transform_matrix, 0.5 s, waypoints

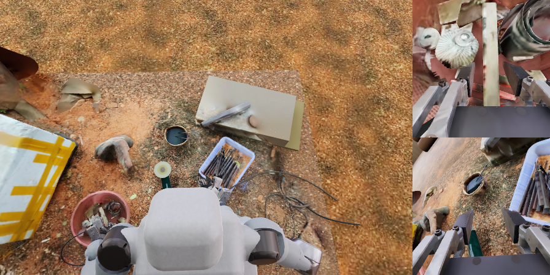R 335 -46 246, 78 28 -57, -10 -83 -55, 44. L 125 492 67, 47 23 -85, 45 -89 1, 43. Camera -12 -34 1569, 39 -2 -92, -3 -100 1
right matrix: 0.623 -0.103 0.776 0.335 -0.487 -0.827 0.281 -0.046 0.613 -0.552 -0.565 0.246; gripper: 0.044
left matrix: 0.758 0.453 0.470 0.125 0.389 -0.892 0.232 0.492 0.524 0.007 -0.852 0.067; gripper: 0.043

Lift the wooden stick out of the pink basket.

right matrix: 0.623 -0.103 0.776 0.336 -0.487 -0.827 0.281 -0.046 0.613 -0.552 -0.565 0.246; gripper: 0.045
left matrix: 0.760 0.445 0.474 0.126 0.382 -0.896 0.228 0.492 0.526 0.008 -0.851 0.066; gripper: 0.000
